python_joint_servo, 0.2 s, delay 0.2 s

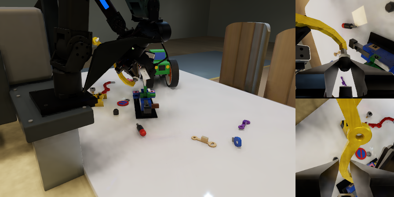R joints 9 96 41 -33 -41 64, 222 -100 197, -9 68 -73, 85 44 30, 17. L joints -30 127 72 -14 48 -17, 301 -80 155, -20 -75 -63, 27 58 -77, 21. Camera -146 -737 383, 56 74 -37, 79 -61 0
right.servo_j([0.152, 1.675, 0.720, -0.583, -0.723, 1.115])
right.gripper.move(0.017)
left.servo_j([-0.519, 2.209, 1.259, -0.244, 0.840, -0.305])
left.gripper.move(0.021)

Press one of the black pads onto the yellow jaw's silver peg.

right.servo_j([0.153, 1.670, 0.726, -0.567, -0.756, 1.104])
right.gripper.move(0.000)
left.servo_j([-0.509, 2.232, 1.304, -0.339, 0.851, -0.268])
left.gripper.move(0.009)
